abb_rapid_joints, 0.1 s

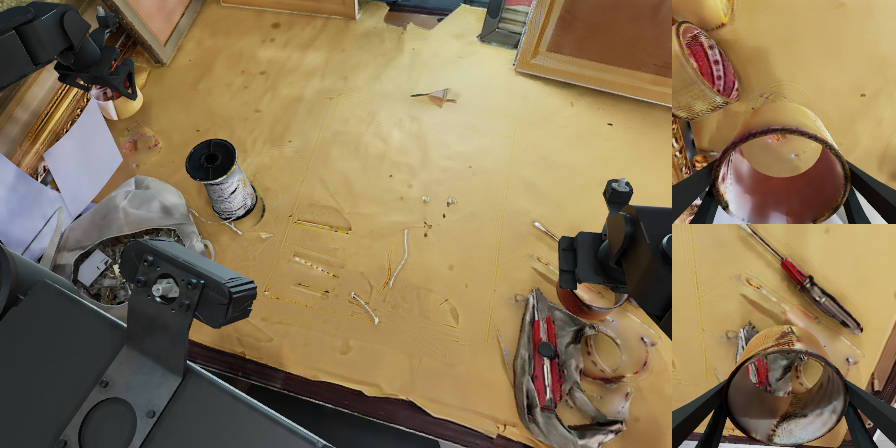R joints -89 63 106 -109 -91 -27 68, 511 -321 114, 8 1 -100, 32 -95 2, 82. L joints 92 -77 -108 76 98 11 -70, 509 572 123, 7 1 -100, 22 -98 0, 83. Torso joints 20. Base. Camera 170 -177 759, 37 31 -88, 47 -88 -11
T_ROB_R: MoveAbsJ [-88.8,63.2,105.8,-109.2,-91.0,-27.2,68.4], vmax, fine, tool0;
T_ROB_R: g_MoveTo 81.8;
T_ROB_L: MoveAbsJ [91.7,-77.1,-107.5,76.3,97.5,10.8,-70.4], vmax, fine, tool0;
T_ROB_L: g_MoveTo 82.9;
Set_torso [20.0];
Set_base [0.0,0.0,0.0];

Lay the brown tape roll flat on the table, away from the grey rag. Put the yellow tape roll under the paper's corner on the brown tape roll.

T_ROB_R: MoveAbsJ [-88.6,58.3,105.3,-109.2,-91.5,-29.6,68.4], vmax, fine, tool0;
T_ROB_R: g_MoveTo 70.3;
T_ROB_L: MoveAbsJ [92.8,-76.3,-107.0,75.3,97.3,10.5,-71.6], vmax, fine, tool0;
T_ROB_L: g_MoveTo 71.2;
